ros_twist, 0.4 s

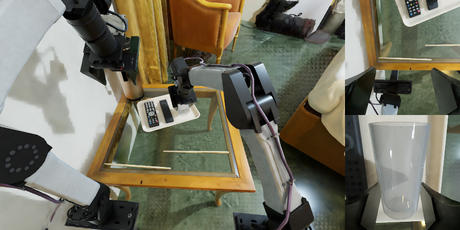R 469 33 38, 48 17 -86, 35 -94 1, 60. L 274 200 320, 47 2 -88, 2 -100 -1, 87. Camera -88 -2 567, 68 11 -73, 10 -99 -5

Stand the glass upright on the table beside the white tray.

right_twist: {linear: {x: -0.001, y: 0.000, z: 0.019}, angular: {x: 0.02, y: 0.01, z: 0.00}}
right_gripper: {position: 0.040}
left_twist: {linear: {x: 0.000, y: 0.000, z: 0.000}, angular: {x: 0.00, y: 0.00, z: 0.00}}
left_gripper: {position: 0.087}
